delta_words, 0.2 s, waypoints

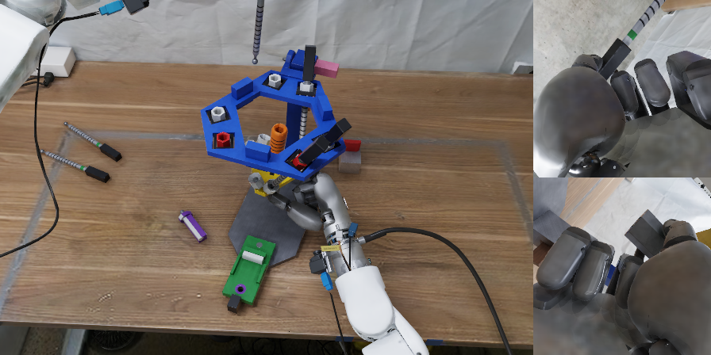R 12 687 525, -92 6 38, -38 -1 -92, 31, tips -31 -146 235, -29 -189 237, -7 -141 131, 15 -145 126, 32 -144 124. L 0 323 608, 91 35 -22, 23 -1 97, 14, tips -46 149 235, -45 171 235, -18 134 146, 1 139 144, 16 150 121. Camera 853, 0 79 61, 100 -1 0

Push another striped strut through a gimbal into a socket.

R down 1 tipaway 0 close 31t500501500i500501500r500500500l500500500 L right 19 down 11 tipnear 1 tipright 4 close 14t500500500i500500500
